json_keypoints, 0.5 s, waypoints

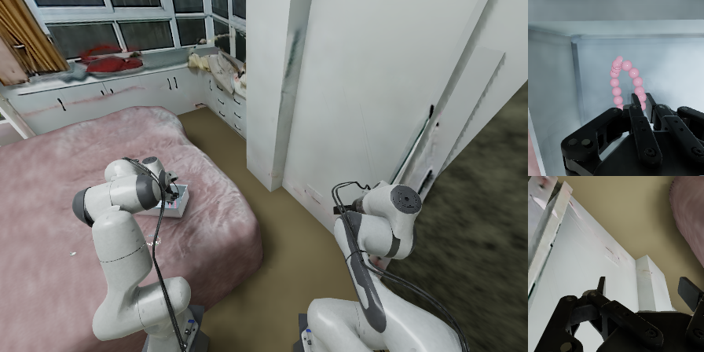R 349 -353 406, 48 -1 -88, -3 100 -3, 88. L 586 539 41, 0 0 -100, 0 100 0, 13. Camera -126 -31 1080, 69 2 -73, 6 -100 3
{"right": {"points": [291.4, -351.8, 511.2, 350.6, -406.9, 407.5, 347.5, -299.4, 404.3]}, "left": {"points": [586.0, 538.1, 161.3, 586.2, 554.8, 41.4, 586.2, 522.3, 41.3]}}

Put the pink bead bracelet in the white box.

{"left": {"points": [593.7, 541.4, 145.8, 593.9, 567.4, 26.0, 594.2, 516.5, 25.7]}}
